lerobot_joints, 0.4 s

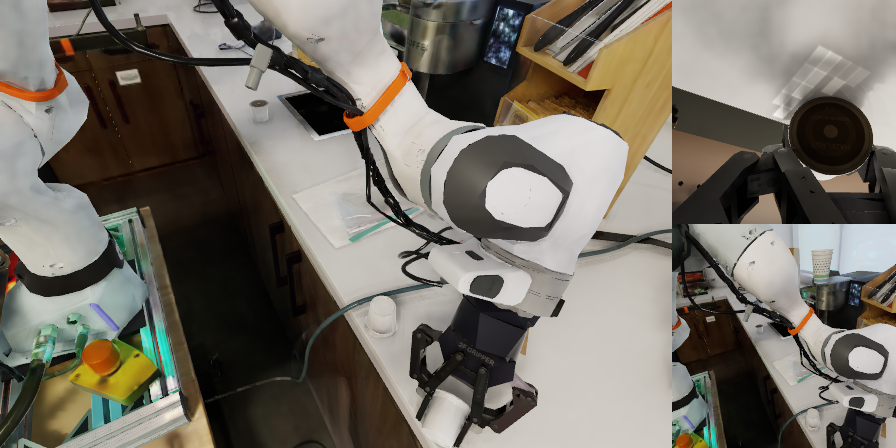R joints -35 26 -6 -110 -32 119 132, 357 -444 19, -47 -23 -85, 45 -89 -1, 42. Camera 170 -541 483, 34 66 -67, 89 -46 0
{"j1.pos": -35.0, "j2.pos": 26.2, "j3.pos": -5.8, "j4.pos": -110.4, "j5.pos": -31.6, "j6.pos": 119.0, "j7.pos": 131.9, "grip.pos": 48}

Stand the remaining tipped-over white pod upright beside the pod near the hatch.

{"j1.pos": -34.7, "j2.pos": 26.7, "j3.pos": -5.9, "j4.pos": -109.5, "j5.pos": -31.6, "j6.pos": 118.4, "j7.pos": 131.7, "grip.pos": 2}
